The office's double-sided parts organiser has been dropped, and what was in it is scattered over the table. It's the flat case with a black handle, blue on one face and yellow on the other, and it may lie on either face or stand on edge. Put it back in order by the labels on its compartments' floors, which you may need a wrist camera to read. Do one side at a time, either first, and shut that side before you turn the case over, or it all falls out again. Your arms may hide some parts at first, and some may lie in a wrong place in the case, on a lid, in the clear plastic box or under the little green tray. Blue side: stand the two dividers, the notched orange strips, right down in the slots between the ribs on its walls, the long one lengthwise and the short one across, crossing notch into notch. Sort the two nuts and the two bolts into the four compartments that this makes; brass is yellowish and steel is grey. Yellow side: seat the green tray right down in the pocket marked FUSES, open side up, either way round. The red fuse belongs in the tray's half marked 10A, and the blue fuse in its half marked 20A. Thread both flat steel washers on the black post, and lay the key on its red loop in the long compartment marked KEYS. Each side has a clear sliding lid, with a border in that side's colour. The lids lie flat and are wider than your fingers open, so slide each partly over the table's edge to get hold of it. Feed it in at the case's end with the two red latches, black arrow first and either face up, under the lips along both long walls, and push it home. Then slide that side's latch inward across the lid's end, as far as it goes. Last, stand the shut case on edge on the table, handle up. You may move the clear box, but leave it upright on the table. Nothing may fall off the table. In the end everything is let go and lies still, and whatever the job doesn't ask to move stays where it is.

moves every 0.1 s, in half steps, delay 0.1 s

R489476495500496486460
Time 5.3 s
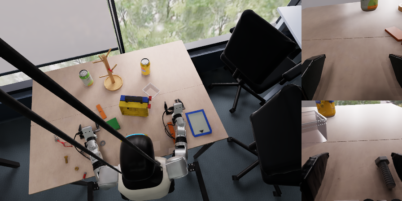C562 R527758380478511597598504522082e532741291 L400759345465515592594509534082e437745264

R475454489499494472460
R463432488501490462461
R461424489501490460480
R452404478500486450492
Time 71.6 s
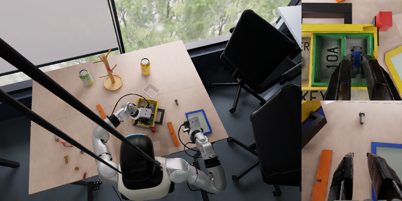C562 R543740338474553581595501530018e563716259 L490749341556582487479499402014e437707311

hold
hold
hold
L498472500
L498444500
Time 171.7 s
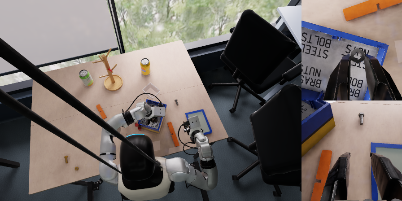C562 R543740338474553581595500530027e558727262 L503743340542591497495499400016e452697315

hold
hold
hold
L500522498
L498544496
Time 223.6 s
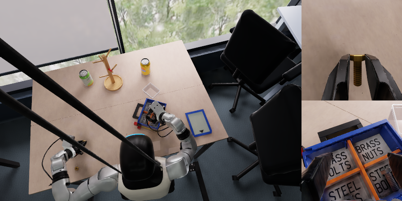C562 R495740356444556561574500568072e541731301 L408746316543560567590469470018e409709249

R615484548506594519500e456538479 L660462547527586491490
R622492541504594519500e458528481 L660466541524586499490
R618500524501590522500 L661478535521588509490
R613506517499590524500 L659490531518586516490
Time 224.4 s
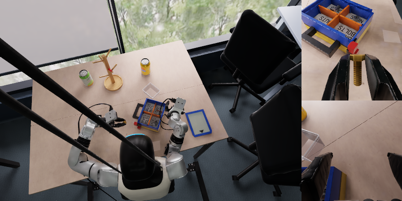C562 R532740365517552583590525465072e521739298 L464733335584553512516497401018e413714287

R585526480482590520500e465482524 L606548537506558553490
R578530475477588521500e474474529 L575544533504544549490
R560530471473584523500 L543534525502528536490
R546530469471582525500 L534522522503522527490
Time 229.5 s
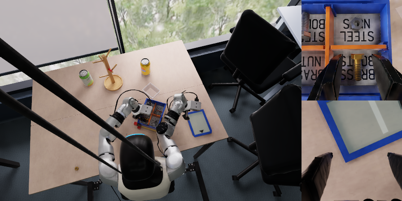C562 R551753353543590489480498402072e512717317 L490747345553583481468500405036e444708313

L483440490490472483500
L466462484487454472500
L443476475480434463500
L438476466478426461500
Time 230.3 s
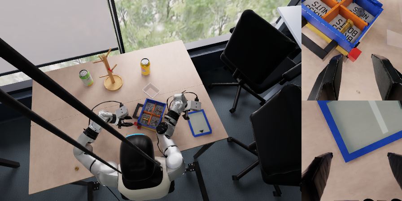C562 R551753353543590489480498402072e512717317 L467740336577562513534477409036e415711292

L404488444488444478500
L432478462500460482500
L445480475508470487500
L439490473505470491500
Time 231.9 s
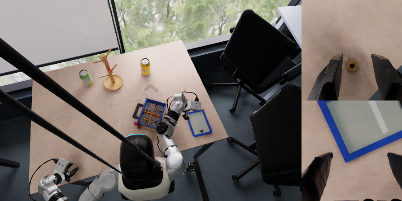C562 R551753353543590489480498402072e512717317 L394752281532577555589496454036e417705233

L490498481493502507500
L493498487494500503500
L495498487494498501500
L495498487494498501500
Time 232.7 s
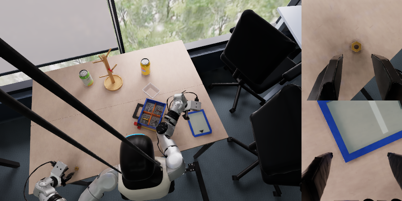C562 R551753353543590489480498402072e512717317 L391752277528582550588500452036e417703232

hold
hold
L509520513
L517542526
L517550526
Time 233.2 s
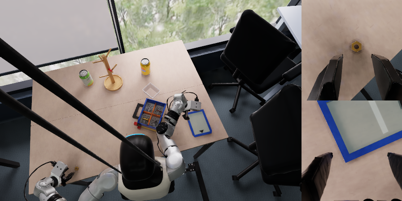C562 R551753353543590489480498402072e512717317 L391753278528582550588500452036e417704233

L512546516
L505538505
L502536500
L502524498
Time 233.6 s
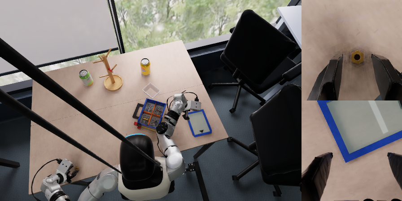C562 R551753353543590489480498402072e512717317 L393760281528582550588499452036e416707234

L502514498
L502504498
hold
hold
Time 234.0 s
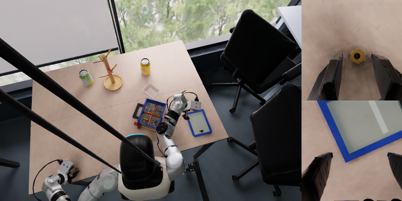C562 R551753353543590489480498402072e512717317 L393762281528582549588499452036e416708235

L500502502502502502464
L500502502502502502464
L502502502500500500478
L500502500500500500485
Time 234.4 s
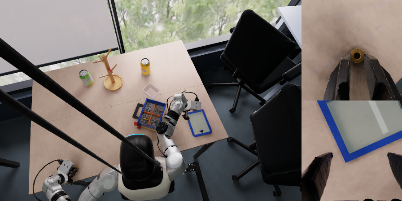C562 R551753353543590489480498402072e512717317 L393763281528582550587500451016e416708235

L500500500500500500485
L500500500500500500485
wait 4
L503476504502498498490
L507450509504496498490
L529446546527486497490
L549458582549478496490
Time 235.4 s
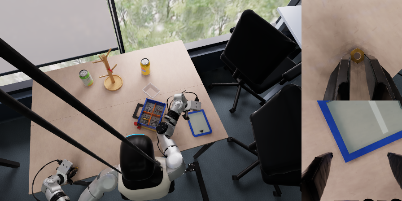C562 R551753353543590489480498402072e512717317 L394759281527582551589500454016e417707233

L573468615566466486490
L587466631571462480490
L601464635566464470490
L605462631561466465490
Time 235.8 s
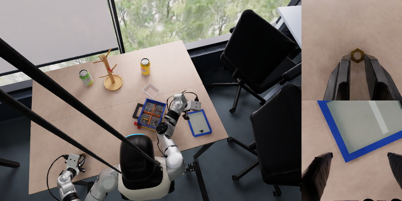C562 R551753353543590489480498402072e512717317 L405754300517554582597507476016e424715229

L610460626549472458490
L615458620542478453490
L621460613526488453490
L628460608516494452490
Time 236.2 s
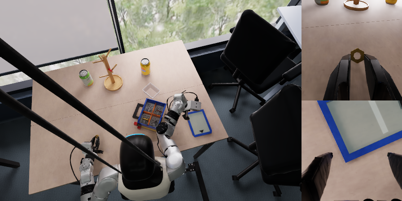C562 R551753353543590489480498402072e512717317 L422747323508523597599487495016e430731237

L637462599501506458490
L644466592490514463490
L654474581476524479490
L658480573465530490490
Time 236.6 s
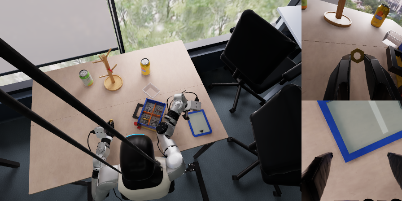C562 R551753353543590489480498402072e512717317 L442740342512518598593464495016e433741256

L664492564452538510490
L664506558443542525490
L634520538447538536490
L602526524457532539490
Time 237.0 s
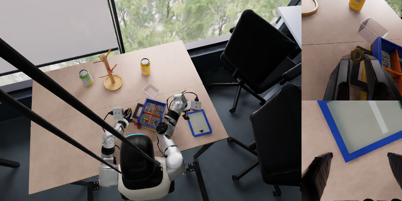C562 R551753353543590489480498402072e512717317 L468736356527542587593465488016e440740287

L577526517465526538490
L576514523469526537490
L574514523472526535490
L566516524471524537490
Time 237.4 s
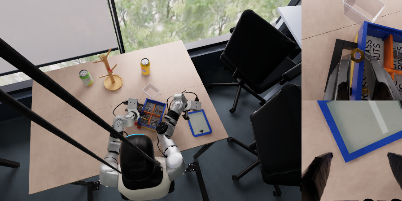C562 R551753353543590489480498402072e512717317 L481740361527566570596482481016e449730302

L550514518478518532490
L539510515485514526490
L533506514489514521490
L532498518491512521490
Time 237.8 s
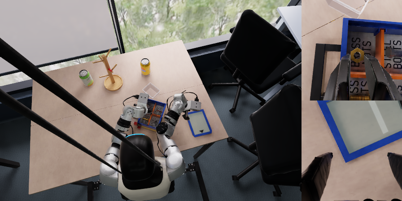C562 R551753353543590489480498402072e512717317 L489744363522580556596493472016e455718310

L525494513496508514490
L511492509501504508490
L507486507506504503490
L507480509508504501490
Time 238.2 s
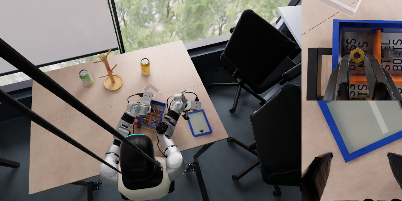C562 R551753353543590489480498402072e512717317 L492746364518585550595498470016e459712312

L507476509510504501490
L509474509510504501490
L507478507508502501490
L503488504
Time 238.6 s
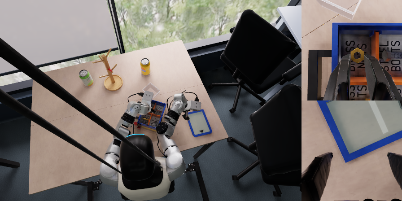C562 R551753353543590489480498402072e512717317 L492744365518584552595499468016e459711312

L504494502
L502496500
hold
hold
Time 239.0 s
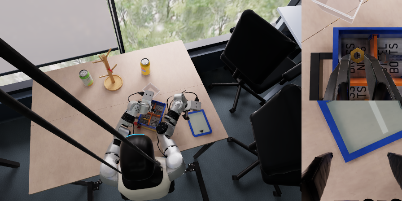C562 R551753353543590489480498402072e512717317 L493743365518583553595500468016e459711312

hold
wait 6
L500520500
L500540500
L500548502
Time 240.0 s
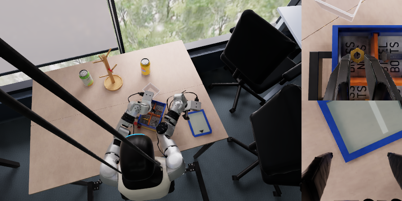C562 R551753353543590489480498402072e512717317 L492745365518583552595499468016e459712312

L500540504
L500522504
L500508504
L500500504
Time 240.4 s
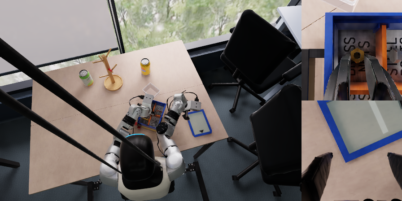C562 R551753353543590489480498402072e512717317 L492752364518583552595499468016e459715311

L500498504
hold
hold
hold
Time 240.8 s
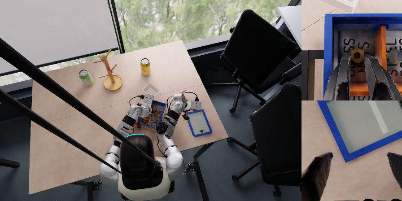C562 R551753353543590489480498402072e513717317 L493752365518583553595499468016e459715311

hold
R498524500 L500500502500500500514
R498550500 L500500502500500500506
R498556500 L498474502
R496548500 L496450502
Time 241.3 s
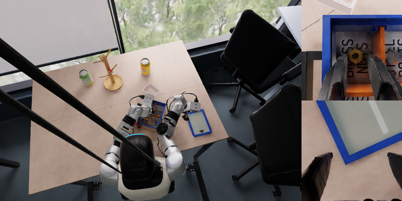C562 R551757353543590489480498402072e513718316 L493751365519583553595499468023e459714311

R496538500e498498500 L498432498
R500534498e498496502 L503428494
R503522492 L503458494
R501514494 L505484495
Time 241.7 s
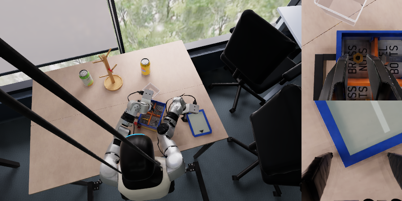C562 R550763353543590491480499402072e513719316 L492740366517582554595500469022e459710313

R499510494 L503502494
R499510494 L505500495
R499510494 L504498497
R499510494 L504500497
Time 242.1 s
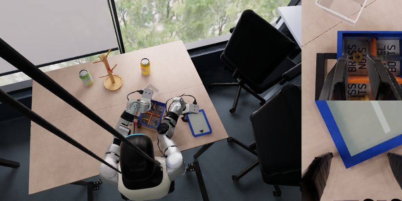C562 R550763354543590491479500402072e513719316 L492739365517583553595500469022e460708313

R499508494 L504500497
R499508494
R499508494
R499508494
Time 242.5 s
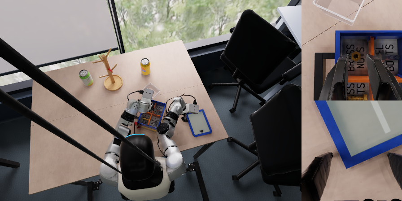C562 R550763354543590491479500402072e513719316 L492739365518583553595499468022e460708313

R499508494
R499508494
R499508494
R505506489
R512504485
R515504478
R513504475498498500500
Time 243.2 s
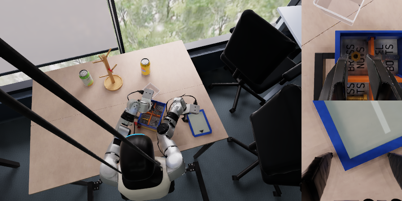C562 R551763353543590491480500402072e512719316 L492739365518583553595499468022e460708313

R514504469498496500500
R516504466498494500500e481506492
R519502462498494500500e481504494
R521504456496494502500
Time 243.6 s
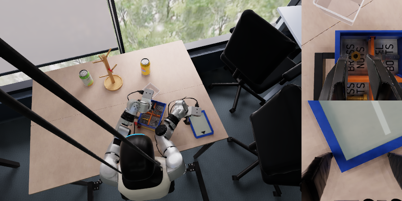C562 R553763349543590493483500401072e510721314 L492739365518583553595499468022e460708313

R524504454496492500500
R523504456496492500500
R523502458496492500500
R523502458498492500500
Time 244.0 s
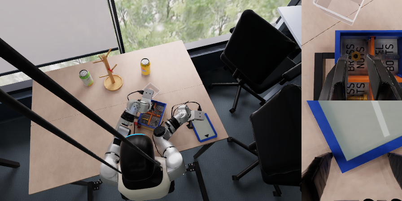C562 R557763343543590494488500401072e508722313 L492739365518583553595499468022e460708313

R521502460498492500500
R521502460498492500500
R521502462498490500500
R523502460498490500500
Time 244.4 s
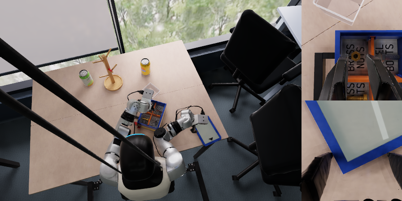C562 R561763337544590496493500400072e509725312 L492739365518583553595499468022e460708313

R523502462496492500500
R522502464498492500500
R520502470498494500500
R517502472498494500500
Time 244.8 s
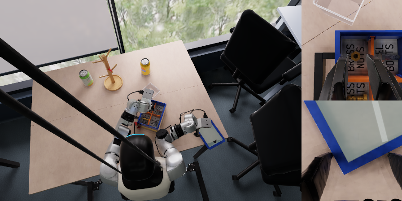C562 R564763331544590498498499400073e511727311 L492739365518583553595499468022e460708313

R510502481
R506502487
R501494494
R498484496
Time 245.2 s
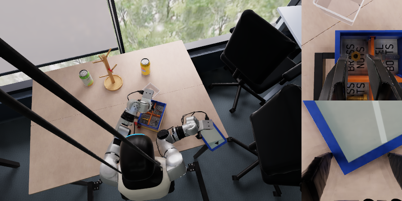C562 R566763329544590499500499400073e512728310 L492739365518583553595499468022e460708313

R494472497
R494462501
R498472502
R502486500
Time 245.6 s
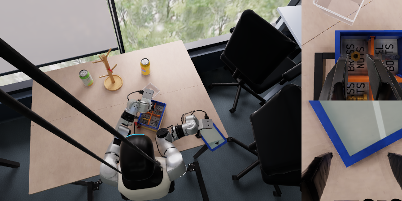C562 R564760329543590499500499400073e512726312 L492739365518583553595499468022e460708313

R504492498
R504494500
R504494500
R504494502
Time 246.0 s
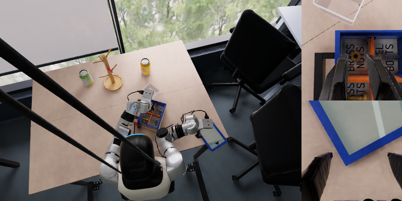C562 R564759329543590499500498400073e512725312 L492739365518583553595499468022e460708313

R504494502
R502496500
hold
hold
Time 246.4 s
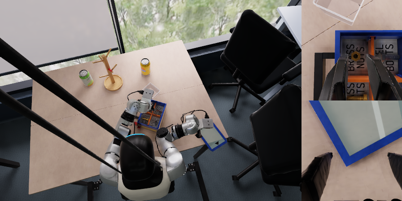C562 R564758329544590499500499400073e512725312 L492739365518583553595499468022e460708313

hold
hold
R511490493506504497460
R522480484513508491460
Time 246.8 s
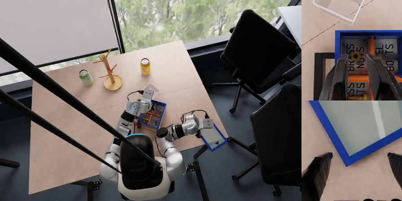C562 R564758329544590499499499400066e512726311 L492739365518583553595499468022e460708313

R560484455537516476467
R589492430557522464486
R606482418574518456495
R604468420580512455500
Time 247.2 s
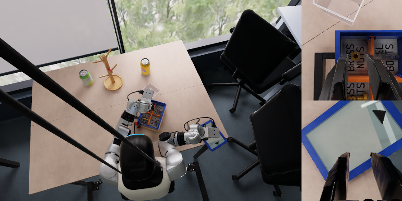C562 R576757319557581511491519402027e516733306 L492739365518583553595499468022e460708313

R595462429584500458500
R584466438583492460500
R560488455584478470500
R542510467583468478500e518540369
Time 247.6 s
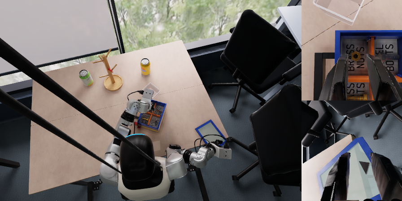C562 R592753308573552544502562422027e524742292 L492739365518583553595499468022e460708313

R515528476581456494500e519528361
R496538481578450505500
R481534490572446521500
R475532489565446532500
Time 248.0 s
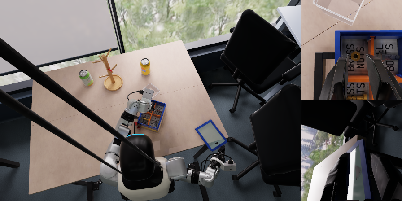C562 R593759305556523580520590460027e529746271 L492739365518583553595499468022e460708313

R479520487548456534500
R484516486532468532500
R488512484523476529500
R494508481521478527500
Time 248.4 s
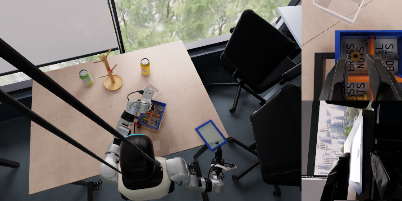C562 R588762306527506596508599492027e541741260 L492739365518583553595499468022e460708313

R500506480512488518500
R505506478503500508500
R509500477500508500500
R515492480500508496500
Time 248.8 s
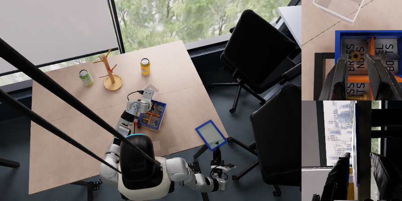C562 R586764306516502599498600499027e549736260 L492739365518583553595499468022e460708313

R518488480502508496500
R518488480502508496500
R514490486502506496500
R509494491
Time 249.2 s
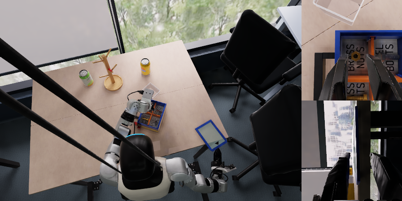C562 R587764304518501598498600499027e549736259 L492739365518583553595499468022e460708313

R507496495
R504498498
hold
hold
